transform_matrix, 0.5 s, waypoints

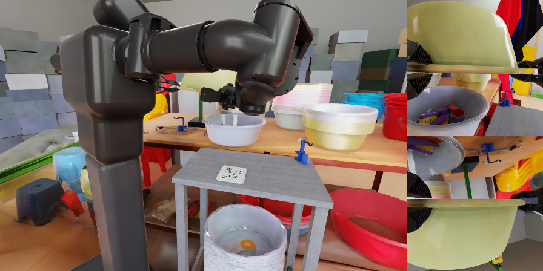R 418 -120 285, 56 83 -2, 15 -8 99, 11. L 403 165 309, 63 -76 -15, -14 7 -99, 11. Camera -275 -706 360, 68 68 -28, 71 -71 0
right matrix: -0.815 0.147 0.561 0.418 0.556 -0.081 0.828 -0.120 0.167 0.986 -0.016 0.285; gripper: 0.011
left matrix: -0.762 -0.144 0.631 0.403 -0.644 0.071 -0.762 0.165 0.065 -0.987 -0.146 0.309; gripper: 0.011

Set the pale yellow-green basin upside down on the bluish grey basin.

right matrix: -0.788 0.022 0.615 0.517 0.615 -0.012 0.789 -0.151 0.024 1.000 -0.004 0.201; gripper: 0.000
left matrix: -0.805 -0.021 0.593 0.519 -0.594 0.011 -0.805 0.136 0.010 -1.000 -0.021 0.204; gripper: 0.000
